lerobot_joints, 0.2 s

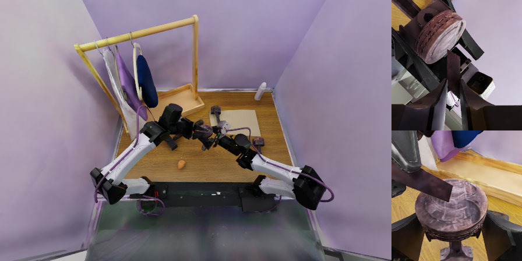R joints 46 64 29 38 -9 0, 248 -8 246, 57 82 5, 82 -57 -1, 70. L joints -40 73 76 -40 24 -104, 216 -2 322, 30 -77 -56, 66 -26 70, 16. Camera -143 40 976, 49 0 -87, -1 -100 0
{"right_j1.pos": 46.1, "right_j2.pos": 64.4, "right_j3.pos": 29.3, "right_j4.pos": 38.0, "right_j5.pos": -8.8, "right_j6.pos": 0.2, "right_grip.pos": 82, "left_j1.pos": -39.7, "left_j2.pos": 73.3, "left_j3.pos": 76.2, "left_j4.pos": -40.4, "left_j5.pos": 23.9, "left_j6.pos": -104.4, "left_grip.pos": 19}

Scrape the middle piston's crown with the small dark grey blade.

{"right_j1.pos": 46.5, "right_j2.pos": 64.2, "right_j3.pos": 29.3, "right_j4.pos": 38.8, "right_j5.pos": -7.9, "right_j6.pos": 0.2, "right_grip.pos": 35, "left_j1.pos": -41.3, "left_j2.pos": 70.6, "left_j3.pos": 74.1, "left_j4.pos": -38.4, "left_j5.pos": 17.9, "left_j6.pos": -107.4, "left_grip.pos": 0}
